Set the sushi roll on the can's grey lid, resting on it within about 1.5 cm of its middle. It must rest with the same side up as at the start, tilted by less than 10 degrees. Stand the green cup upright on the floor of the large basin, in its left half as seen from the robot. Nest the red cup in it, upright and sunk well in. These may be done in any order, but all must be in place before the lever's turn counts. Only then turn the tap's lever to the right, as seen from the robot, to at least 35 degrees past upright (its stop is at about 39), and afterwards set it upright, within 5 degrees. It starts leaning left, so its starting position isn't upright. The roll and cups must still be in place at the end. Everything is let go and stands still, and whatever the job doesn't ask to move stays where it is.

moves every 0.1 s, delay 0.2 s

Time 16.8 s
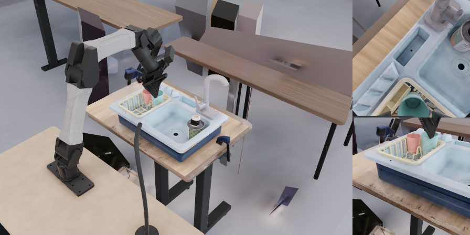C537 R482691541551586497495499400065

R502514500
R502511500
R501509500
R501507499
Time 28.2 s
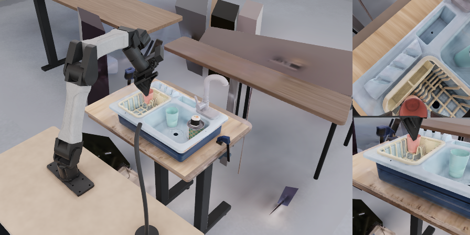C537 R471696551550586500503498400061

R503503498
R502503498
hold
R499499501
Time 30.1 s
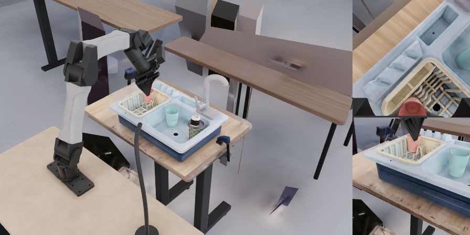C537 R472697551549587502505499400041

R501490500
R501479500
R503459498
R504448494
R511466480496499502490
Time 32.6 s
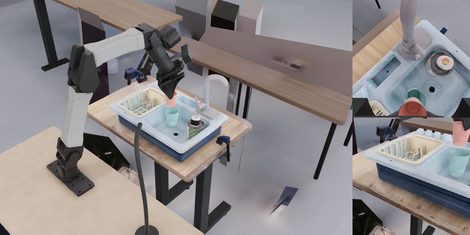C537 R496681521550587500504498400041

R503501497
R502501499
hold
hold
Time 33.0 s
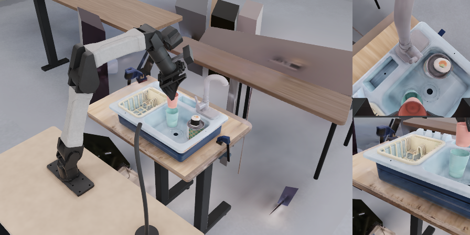C537 R497681520550587500504498400041

hold
hold
hold
hold
hold
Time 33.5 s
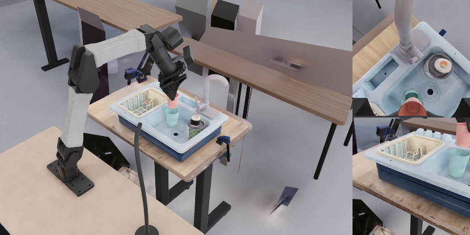C537 R497681520549587501505499400041

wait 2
R499509499
R499518498
R499525498
R502524501
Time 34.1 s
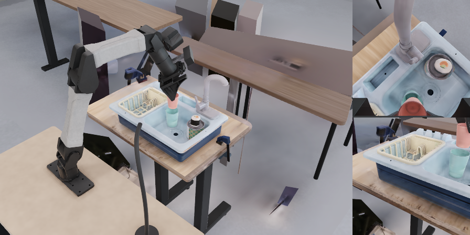C537 R497682520549587502505499400041

R505519503
R505520505
R504517504
R505512504
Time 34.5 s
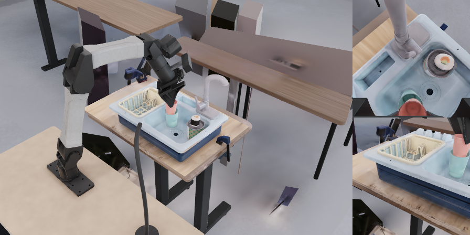C537 R496689518549587501506498400041

R505510504
R503512503
R502513502
R501513502
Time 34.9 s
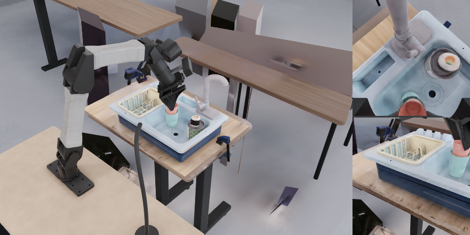C537 R497692519550587502506499400041

R501511502
R502507502
R502504502
R502502502
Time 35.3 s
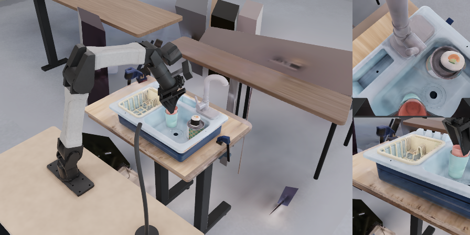C537 R497695519549587502506499400041

R501503501
R501503501
R501503501
R500503501
R500503501
R500503501
R500503500
R500502500
R500503500
R500502500
R500502500500500501526
R500502500500500501526
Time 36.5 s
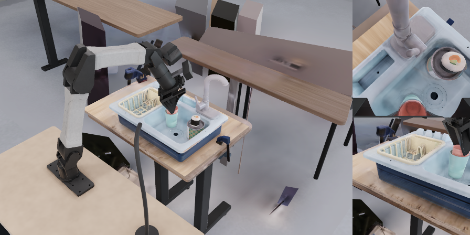C537 R497695519550587502506499400041

R500502500500500501522
hold
hold
hold
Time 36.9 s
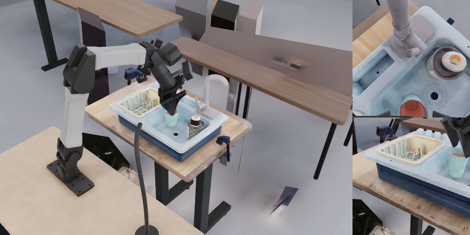C537 R497696519550587502505499400066

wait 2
R501489500
R501478500
R504470499498494495500
R506467496496488491500
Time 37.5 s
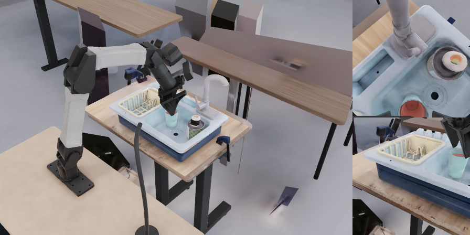C537 R497695519549587502506499400066

R505474492493482488500
R507473491492478485500
R510473492492477481500
R514474493493476480500
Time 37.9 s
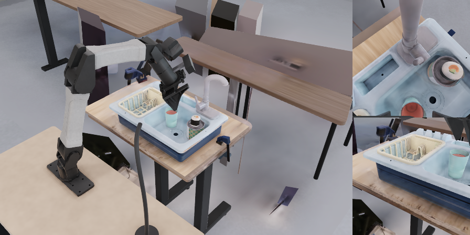C537 R499690519553585505515496401066

R516478495492476480500
R517479496492476479500
R517479497493475479500
R516478498494475479500
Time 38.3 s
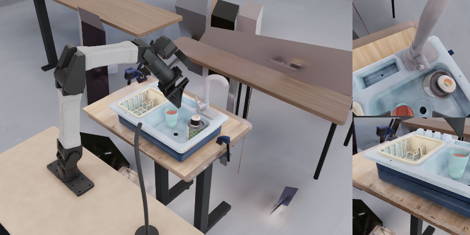C537 R501687517562577512535486407066

R517476498494475479500
R517475499495475479500
R513477501496481483500
R511478502496482484500
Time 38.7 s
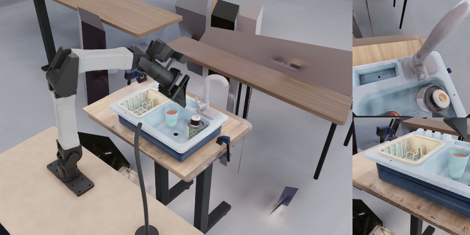C537 R505686515569569522551475418066

R510479502496482484500
R508482500496483485500
R508482499496483484500
R508480500496482484500
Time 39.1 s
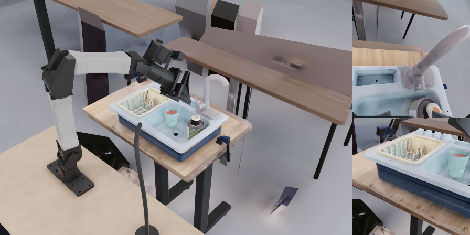C537 R508684515572562531561466428066

R505481501497486486500
R503481502498490489500
R501483502499494492500
R500485501500496494500
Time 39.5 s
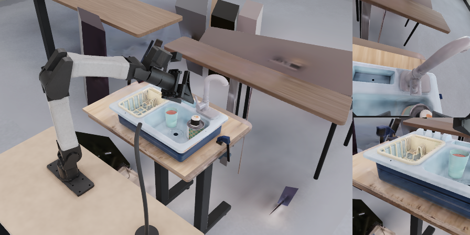C537 R510683514573557538566458438066

R499486500500497495500
R498487499500498495500
R498488499500499496500
R499493499
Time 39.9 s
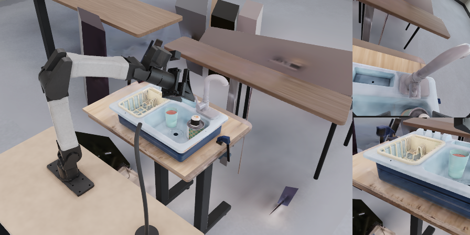C537 R511682515573555541567455441066

hold
R500503500
R500504500
R500504500
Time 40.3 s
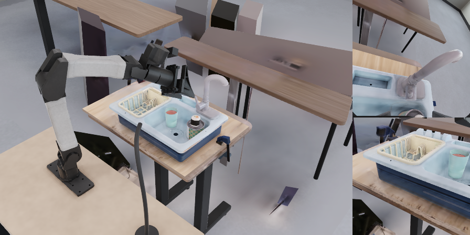C537 R510678515575552542566453441066

R499504500
R499503500
R499504501
R499503501
R499503500
R500503500
R506507503
R512511507
R518514510
R520511511
R520501512502500497500
R520491512503500495500
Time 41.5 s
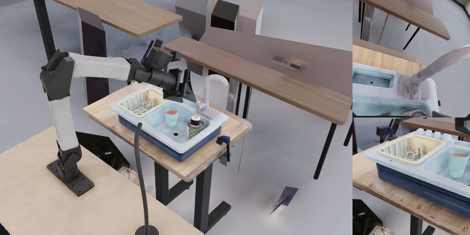C537 R512685516572556541568455442066

R518484510504500494500
R517485509503500494500
R515488509503500495500
R515491509502500496500
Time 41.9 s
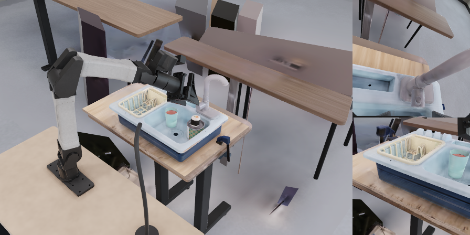C537 R515688517572556540568455442066

R516493508502500496500
R516493508502500496500
R514490507502500496500
R511488507502500496500
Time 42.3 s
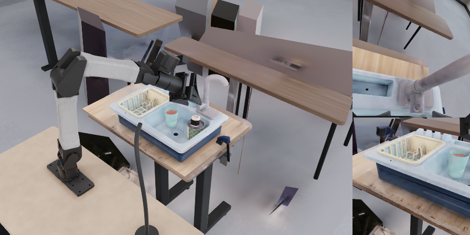C537 R517689518572556541568454442066

R510486505502500496500
R509486505502500496500
R509487504502500496500
R508488505502500496500
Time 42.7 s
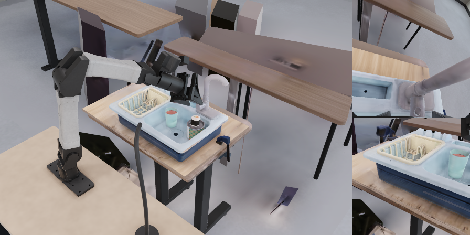C537 R518689519572556541568454442066

R507490504502500497500
R505494502
R502498501
hold
